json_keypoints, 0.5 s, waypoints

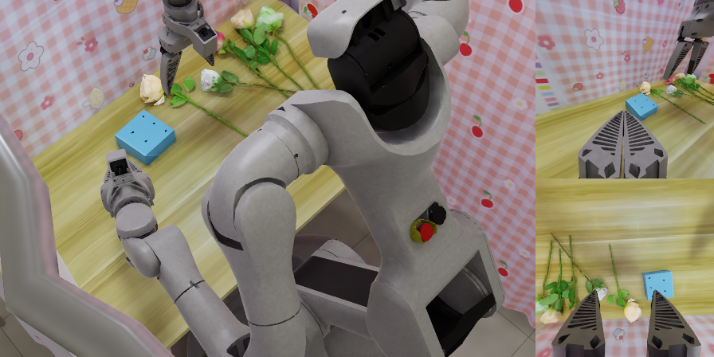R 527 -85 165, 3 0 -100, 3 100 0, 119. L 461 173 142, 79 -36 -50, -42 -91 0, 0. Base. Camera -361 535 1356, 39 -39 -84, -70 -71 0
{"right": {"points": [523.2, -84.7, 284.9, 525.1, -154.4, 165.0, 529.4, -15.4, 164.9]}, "left": {"points": [366.5, 216.7, 201.9, 456.5, 164.0, 141.8, 464.9, 182.1, 141.8]}, "base": [0.0, 0.0, 0.000]}

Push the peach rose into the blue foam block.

{"right": {"points": [523.0, -84.5, 284.8, 524.8, -154.1, 164.8, 529.2, -15.1, 164.8]}, "left": {"points": [366.5, 216.7, 201.8, 456.5, 164.0, 141.7, 464.9, 182.2, 141.6]}, "base": [24.5, 5.3, 0.000]}
